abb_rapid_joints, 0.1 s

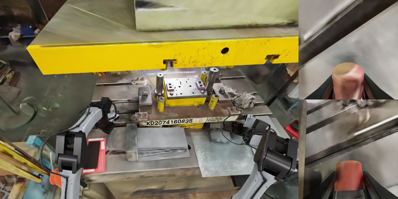R joints -36 121 63 20 -25 0, 457 -555 29, 82 -8 -56, -27 -93 -26, 37. L joints -11 135 113 -63 -5 23, 472 236 35, 10 7 -99, -55 -83 -11, 36. Camera -47 9 870, 67 -4 -74, -7 -100 -1
T_ROB_R: MoveAbsJ [-35.8,121.1,62.7,19.8,-24.9,-0.1], vmax, fine, tool0;
T_ROB_R: g_MoveTo 36.8;
T_ROB_L: MoveAbsJ [-10.7,134.8,113.3,-63.5,-5.0,23.4], vmax, fine, tool0;
T_ROB_L: g_MoveTo 35.7;

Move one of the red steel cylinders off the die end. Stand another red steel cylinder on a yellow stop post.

T_ROB_R: MoveAbsJ [-38.9,107.6,51.8,21.5,-27.1,-4.2], vmax, fine, tool0;
T_ROB_R: g_MoveTo 0.0;
T_ROB_L: MoveAbsJ [-11.5,113.2,97.7,-47.8,-1.3,22.5], vmax, fine, tool0;
T_ROB_L: g_MoveTo 0.0;
